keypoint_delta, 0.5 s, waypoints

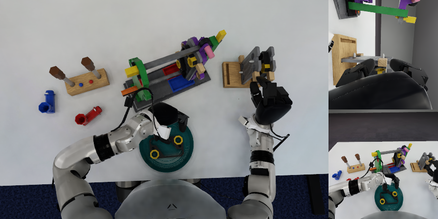R 277 566 200, -25 10 96, -3 -99 10, 30, tips -13 62 125, -13 100 122, -48 41 56. L 40 646 51, 35 76 -55, 78 10 62, 44, tips 11 50 125, 12 103 132, 47 35 55. Camera 692, 1 98 20, 100 -1 0

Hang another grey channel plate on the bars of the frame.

R497502510498483502499512499t500502500i500499500 L500500500504501504495499496t500500500i500499500
